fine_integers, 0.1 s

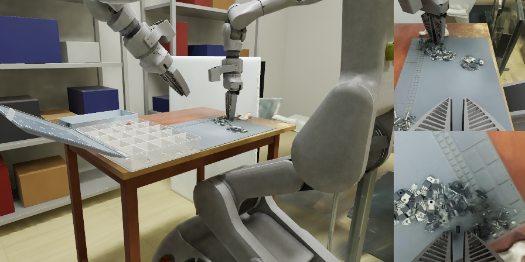R 542 -195 14, -1 0 -100, 88 -47 -1, 16. L 460 121 152, 0 -71 -71, -100 0 0, 15. Camera -235 683 260, 72 -64 -26, -66 -75 1
54250,-19537,1406,-26926,-16111,91,1574,46044,12062,15193,17647,-17607,7295,1458

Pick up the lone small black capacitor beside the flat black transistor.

54532,-19487,1366,-26920,-16191,19,1612,46051,12067,15192,17642,-17608,7279,1574
